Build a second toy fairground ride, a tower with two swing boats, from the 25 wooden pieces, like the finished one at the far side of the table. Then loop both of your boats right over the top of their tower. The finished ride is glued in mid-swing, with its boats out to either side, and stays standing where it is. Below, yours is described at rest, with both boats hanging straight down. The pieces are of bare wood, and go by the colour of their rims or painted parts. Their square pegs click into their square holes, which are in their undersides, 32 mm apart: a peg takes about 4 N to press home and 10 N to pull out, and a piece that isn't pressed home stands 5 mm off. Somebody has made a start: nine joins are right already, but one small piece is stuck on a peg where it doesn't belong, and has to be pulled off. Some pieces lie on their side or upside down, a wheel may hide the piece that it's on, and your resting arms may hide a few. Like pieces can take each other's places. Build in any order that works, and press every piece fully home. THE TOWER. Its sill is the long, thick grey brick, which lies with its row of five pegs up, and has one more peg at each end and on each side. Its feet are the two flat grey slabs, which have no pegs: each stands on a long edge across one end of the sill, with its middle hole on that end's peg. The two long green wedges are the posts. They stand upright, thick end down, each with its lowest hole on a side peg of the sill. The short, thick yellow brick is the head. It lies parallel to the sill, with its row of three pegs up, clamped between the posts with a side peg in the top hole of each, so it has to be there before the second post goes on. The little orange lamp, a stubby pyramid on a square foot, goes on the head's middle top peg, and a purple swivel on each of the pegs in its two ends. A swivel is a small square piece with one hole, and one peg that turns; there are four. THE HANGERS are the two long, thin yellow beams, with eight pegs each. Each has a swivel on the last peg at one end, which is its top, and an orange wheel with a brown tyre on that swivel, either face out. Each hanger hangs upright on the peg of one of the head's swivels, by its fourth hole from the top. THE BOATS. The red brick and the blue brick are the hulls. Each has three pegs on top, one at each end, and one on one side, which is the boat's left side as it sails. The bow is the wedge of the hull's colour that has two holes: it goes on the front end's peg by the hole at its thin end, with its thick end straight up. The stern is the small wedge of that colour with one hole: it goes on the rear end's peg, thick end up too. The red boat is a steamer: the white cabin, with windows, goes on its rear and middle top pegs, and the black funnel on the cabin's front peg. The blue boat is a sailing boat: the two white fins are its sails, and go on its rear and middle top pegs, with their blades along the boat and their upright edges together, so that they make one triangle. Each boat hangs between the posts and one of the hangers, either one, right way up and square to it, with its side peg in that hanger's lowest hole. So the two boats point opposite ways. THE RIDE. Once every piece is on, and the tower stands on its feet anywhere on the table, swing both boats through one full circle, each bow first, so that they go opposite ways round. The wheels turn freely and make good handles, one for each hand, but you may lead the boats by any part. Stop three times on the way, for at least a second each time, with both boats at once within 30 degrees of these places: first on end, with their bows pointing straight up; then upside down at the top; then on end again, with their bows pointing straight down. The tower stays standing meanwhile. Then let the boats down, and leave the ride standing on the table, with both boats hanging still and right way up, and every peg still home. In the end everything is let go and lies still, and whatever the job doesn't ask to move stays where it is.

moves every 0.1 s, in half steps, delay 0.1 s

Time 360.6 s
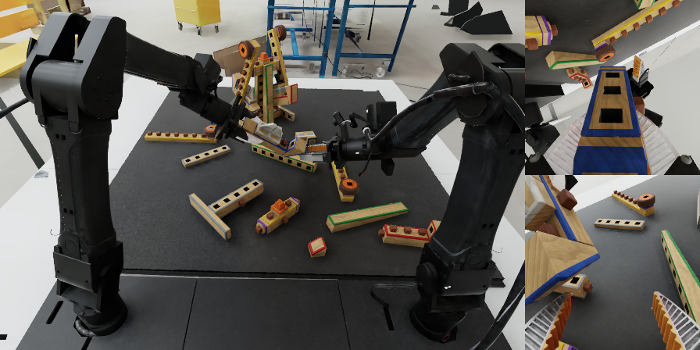C539 R529604403415535539548524584063 L499591401585552502524458587031

R513534516463512496500
R512538518461514496500
R514538518462514494500
R514538520460516493500
R515538523460516493500
